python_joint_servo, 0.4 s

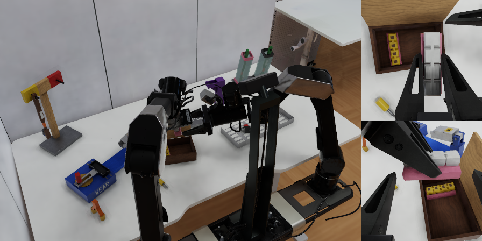R joints 51 108 -50 -45 16 1, 277 75 151, 39 89 -22, 90 -42 -10, 82. L joints -39 93 -76 35 1 -20, 285 102 150, 45 -37 -81, -38 -90 20, 22. Camera -504 504 922, 68 -36 -65, -48 -88 -1
right.servo_j([0.886, 1.888, -0.870, -0.793, 0.274, 0.017])
right.gripper.move(0.082)
left.servo_j([-0.683, 1.620, -1.328, 0.605, 0.017, -0.345])
left.gripper.move(0.022)

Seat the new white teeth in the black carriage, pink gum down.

right.servo_j([0.875, 1.845, -0.815, -0.807, 0.283, 0.015])
right.gripper.move(0.083)
left.gripper.move(0.011)
